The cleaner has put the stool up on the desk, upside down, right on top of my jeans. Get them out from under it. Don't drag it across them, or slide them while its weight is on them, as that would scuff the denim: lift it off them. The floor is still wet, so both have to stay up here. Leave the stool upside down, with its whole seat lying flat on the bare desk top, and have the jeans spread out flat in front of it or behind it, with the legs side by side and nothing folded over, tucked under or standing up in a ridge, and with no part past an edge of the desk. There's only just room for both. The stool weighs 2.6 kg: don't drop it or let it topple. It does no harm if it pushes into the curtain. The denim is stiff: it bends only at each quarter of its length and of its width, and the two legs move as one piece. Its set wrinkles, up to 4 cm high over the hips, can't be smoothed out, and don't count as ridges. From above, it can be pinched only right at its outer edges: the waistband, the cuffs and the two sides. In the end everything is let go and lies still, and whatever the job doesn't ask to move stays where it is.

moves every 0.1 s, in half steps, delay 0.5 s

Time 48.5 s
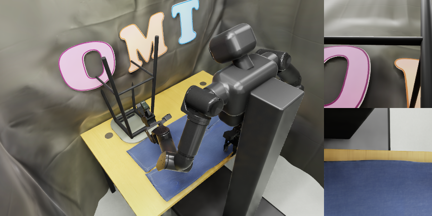C541 R577799472467591475440500580043e663711515 L450717509457429556457571556069e501721405

R504504498499500497491
R504502498
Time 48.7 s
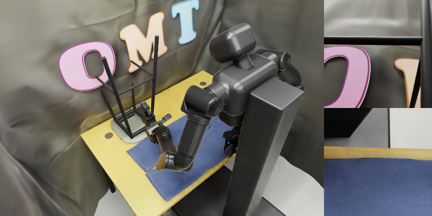C541 R576800473466591476441499580020e663711514 L450717509457429556457571556069e501721405

R504500498
R505498496500498500491
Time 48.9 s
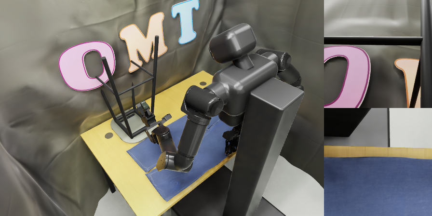C541 R576800472466591476441499580010e662711514 L450717509457429556457571556069e501721405

R505494496
R505494496
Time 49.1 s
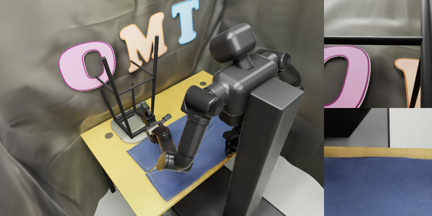C541 R576800472467591476441500581010e662711514 L450717509457429556457571556069e501721405

R502494497
R499496497
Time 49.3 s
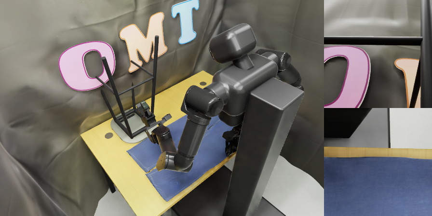C541 R576800472467591476441500581010e662711514 L450717509457429556457571556069e501721405

R498496499
hold
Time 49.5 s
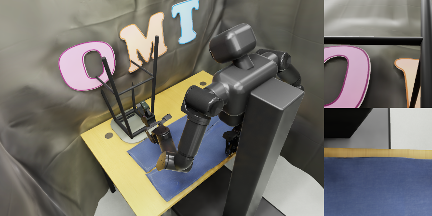C541 R577800472467591476440500580010e662711514 L450717509457429556457571556069e501721405

hold
hold
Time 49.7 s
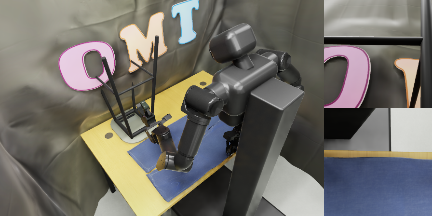C541 R577799472468591476440500580010e663711514 L450717509457429556457571556069e501721405

hold
R498496499500498500518
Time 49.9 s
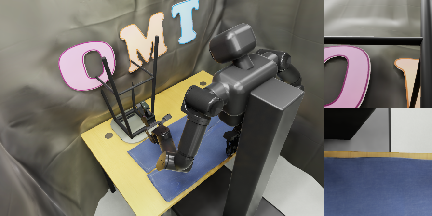C541 R578799472468591476440500580010e663711514 L450717509457429556457571556069e501721405

R498496499500498500518
R497498501500500500515
hold
R507474511
R513448520
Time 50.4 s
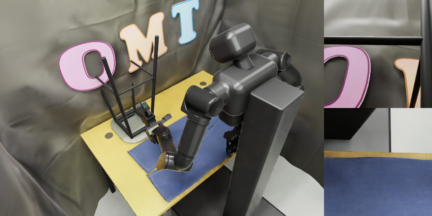C541 R578799471468591476440500580011e663711514 L450717509457429556457571556069e501721405

R519432542
R519426561
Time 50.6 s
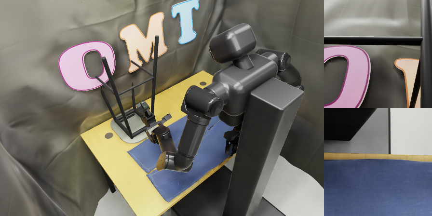C541 R578799471468591475439500580025e663711514 L450717509457429556457571556069e501721405

R518424574
R515424578
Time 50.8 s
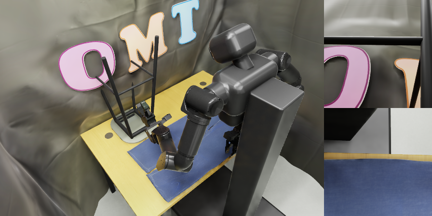C541 R578798471468591475440500580027e663710515 L450717509457429556457571556069e501721405

R508456547
R501488517
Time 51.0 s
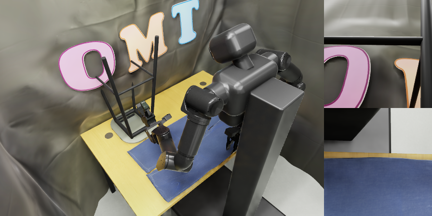C541 R580792474468591475440500580027e666707517 L450717509457429556457571556069e501721405

hold
hold
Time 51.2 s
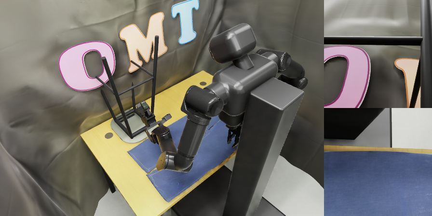C541 R582784481468591475440501580027e669702522 L450717509457429556457571556069e501721405

hold
hold
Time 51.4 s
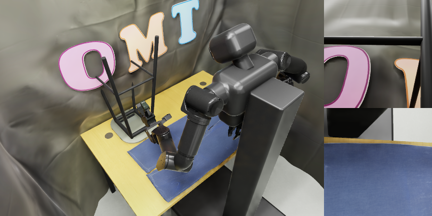C541 R583777487468591475440500580027e671696526 L450717509457429556457571556069e501721405

hold
hold
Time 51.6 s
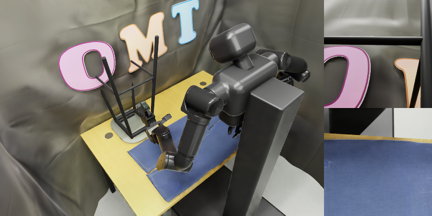C541 R583776488468591476440500580027e672695527 L450717509457429556457571556069e501721405

hold
hold
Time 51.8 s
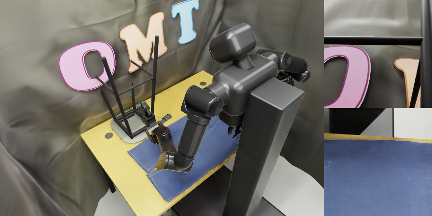C541 R583776488468591476440500580027e672695527 L450717509457429556457571556069e501721405

hold
hold
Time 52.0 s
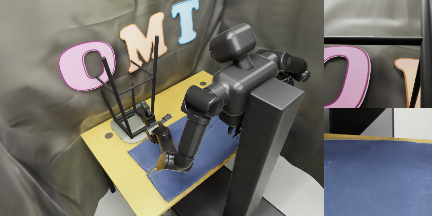C541 R583776488468591476440500580027e672695527 L450717509457429556457571556069e501721405

hold
hold
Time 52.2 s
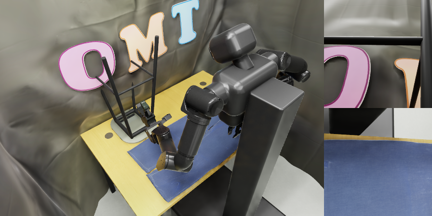C541 R583776488468591476440500580027e672695527 L450717509457429556457571556069e501721405

hold
hold
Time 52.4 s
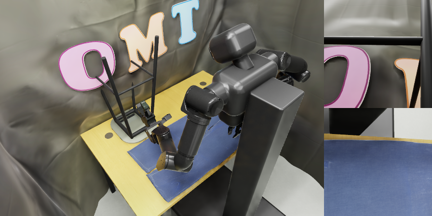C541 R583776488468592476440500580027e672695527 L450717509457429556457571556069e501721405

done
